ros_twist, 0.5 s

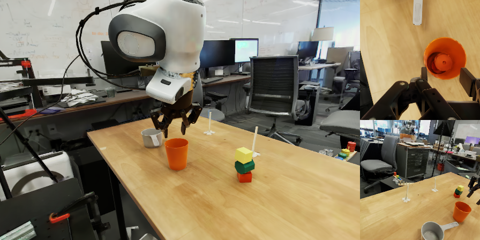R 461 121 134, 14 44 -89, 97 -26 2, 50. Camera 198 -342 337, 50 81 -30, 84 -54 -5

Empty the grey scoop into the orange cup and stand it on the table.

twist: {linear: {x: -0.003, y: -0.025, z: 0.001}, angular: {x: -0.02, y: 0.00, z: 0.00}}
gripper: {position: 0.050}
